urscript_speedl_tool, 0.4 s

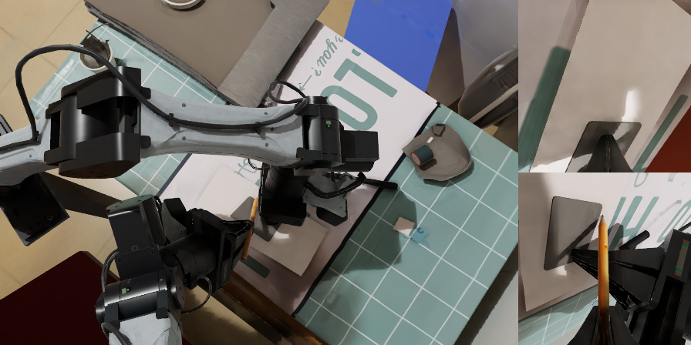R -21 742 35, 64 66 39, 12 -59 80, 7. L 22 806 55, -17 86 -47, -7 -49 -87, 0. Camera 822, 0 99 16, 100 0 0

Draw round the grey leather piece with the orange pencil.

speedl(in_tool([-0.016, 0.006, 0.001, 0.04, -0.02, -0.02]), a=5) # right
rq_move(255) # right
speedl(in_tool([0.000, 0.000, 0.000, 0.00, 0.00, 0.00]), a=5) # left
rq_move(255) # left
